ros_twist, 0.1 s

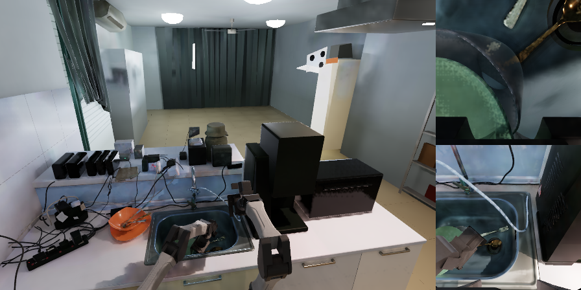R 337 -244 245, 76 2 -64, 1 -100 -1, 74. L 427 -6 -97, 31 27 -91, -54 -74 -40, 22. Camera -540 9 992, 91 -15 -38, -16 -99 0

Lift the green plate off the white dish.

right_twist: {linear: {x: 0.000, y: 0.000, z: 0.000}, angular: {x: 0.00, y: 0.00, z: 0.00}}
right_gripper: {position: 0.074}
left_twist: {linear: {x: 0.006, y: 0.015, z: 0.051}, angular: {x: 0.37, y: -0.33, z: 0.12}}
left_gripper: {position: 0.000}
